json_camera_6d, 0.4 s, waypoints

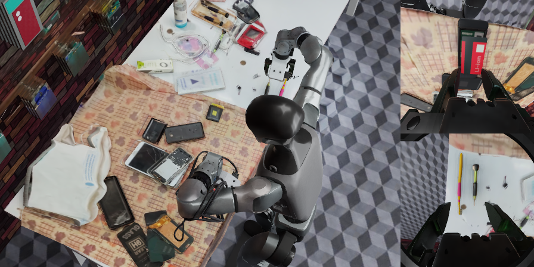R 265 -199 1955, -3 57 82, -95 -26 15, 65. L 28 183 1796, -4 58 81, -40 74 -55, 38. Camera 1684, 0 -51 -86
{"right": {"position": [0.265, -0.199, 1.955], "rotation": [-0.303, 0.775, -0.554, -0.953, -0.263, 0.153], "gripper": 0.065}, "left": {"position": [0.028, 0.183, 1.796], "rotation": [0.917, 0.345, -0.199, -0.396, 0.738, -0.546], "gripper": 0.038}}

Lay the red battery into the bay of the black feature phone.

{"right": {"position": [0.265, -0.200, 1.955], "rotation": [-0.304, 0.776, -0.553, -0.952, -0.264, 0.153], "gripper": 0.065}, "left": {"position": [0.030, 0.186, 1.799], "rotation": [0.918, 0.340, -0.205, -0.396, 0.733, -0.553], "gripper": 0.026}}
